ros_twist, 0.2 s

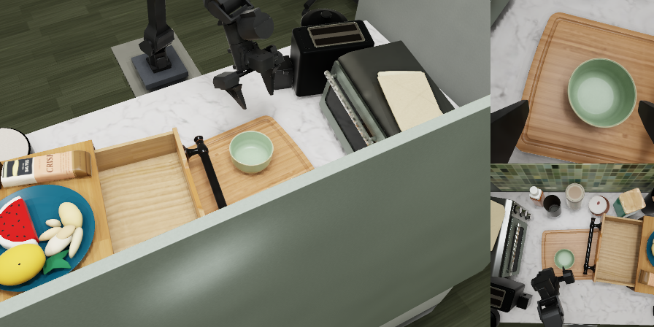R 421 129 188, 56 4 -83, 25 -96 12, 86. Camera 1192 -282 1086, -54 26 -80, 44 90 0

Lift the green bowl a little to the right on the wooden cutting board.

finished: true
